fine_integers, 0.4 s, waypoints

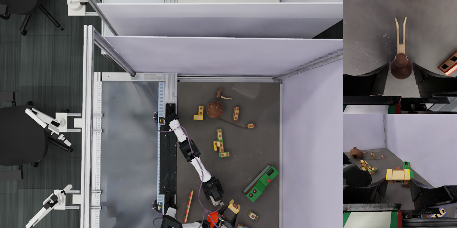R 389 -245 255, 60 80 6, 78 -60 16, 63. L 287 -167 29, 21 -45 -87, -91 -41 -1, 71. Camera 56 289 2009, -3 2 -100, 100 1 -3
38872,-24506,25487,-15763,-9509,-18172,6297,28732,-16702,2897,23412,-15241,6305,7063

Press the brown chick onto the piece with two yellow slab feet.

38869,-24502,25486,-15756,-9518,-18162,2180,28651,-16844,2799,23402,-15186,6211,2980
